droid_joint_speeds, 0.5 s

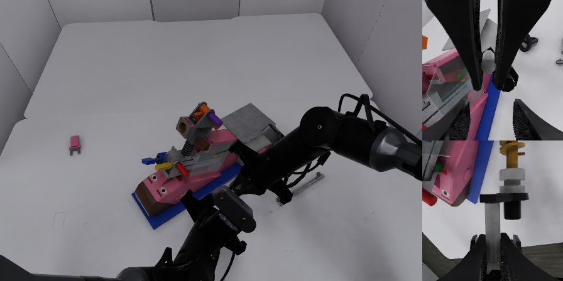R joints 25 97 -69 34 50 44, 300 -39 183, 8 56 -83, -56 -66 -50, 10. L joints -69 98 -44 -69 -44 75, 282 -13 162, 81 -36 -46, -57 -66 -49, 36. Camera 7 37 688, 63 -5 -77, -8 -100 0

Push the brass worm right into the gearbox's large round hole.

[0.00, 0.00, 0.00, 0.00, 0.00, 0.00, 1.00, 0.03, 0.04, -0.05, 0.00, 0.03, 0.04, 0.65]
